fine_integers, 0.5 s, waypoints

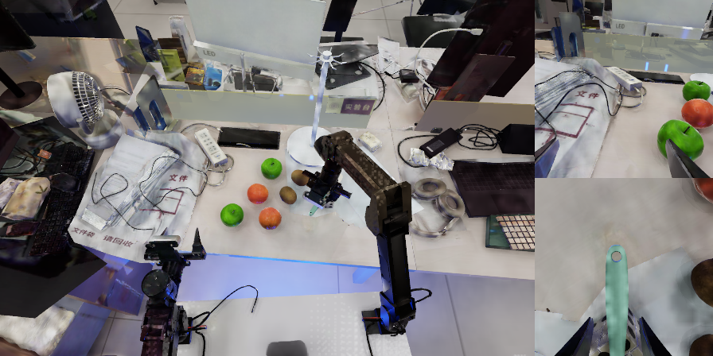R 368 -147 73, -25 18 -95, 61 79 -2, 38. L 243 287 160, 99 -6 -11, -6 -100 2, 88. Camera -82 30 934, 54 0 -84, -4 -100 -3
36774,-14650,7253,-9166,-26835,-1233,3811,24322,28694,15959,23001,-408,20608,8780

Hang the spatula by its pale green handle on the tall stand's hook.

36901,-14641,6836,-9252,-26833,-1342,0,24323,28695,15961,23001,-407,20609,8780
